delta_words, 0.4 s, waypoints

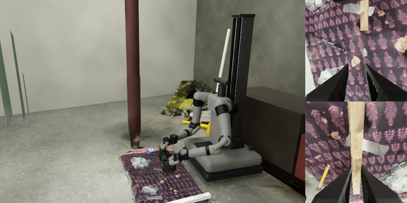R 81 1065 1835, 0 100 5, -99 1 -10, 18. L 93 1035 1635, -28 88 38, 96 26 11, 35. Camera 1116, 0 29 96, 100 0 0

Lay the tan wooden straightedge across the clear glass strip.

R left 6 down 15 near 41 cw 12 close 14 L right 2 down 2 away 2 cw 1 open 1
